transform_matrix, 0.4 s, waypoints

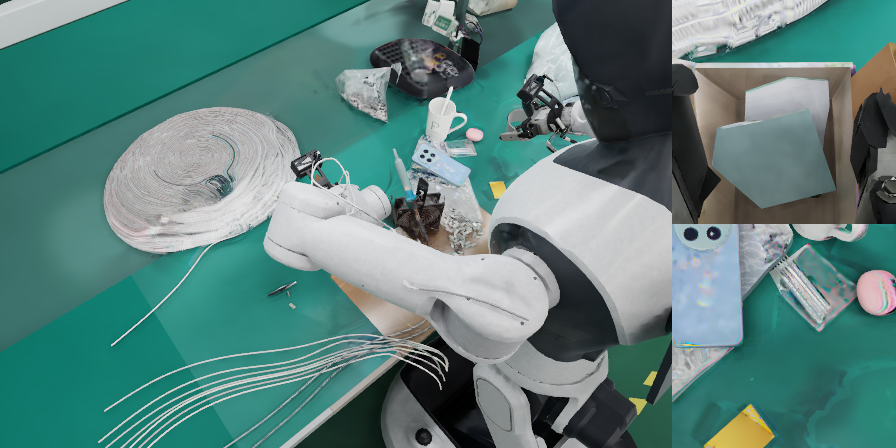R 363 -356 204, 81 19 -56, 26 -96 5, 120. L 552 159 134, 83 0 -56, -1 -100 0, 61. Camera -81 568 1106, 44 -34 -83, -62 -78 0
right matrix: 0.532 0.261 0.805 0.363 0.188 -0.964 0.188 -0.356 0.825 0.051 -0.562 0.204; gripper: 0.120
left matrix: 0.557 -0.008 0.830 0.552 -0.008 -1.000 -0.004 0.159 0.830 -0.004 -0.557 0.134; gripper: 0.061

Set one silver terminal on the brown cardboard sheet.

left matrix: 0.747 -0.052 0.663 0.515 -0.041 -0.999 -0.032 0.189 0.664 -0.003 -0.748 0.197; gripper: 0.040
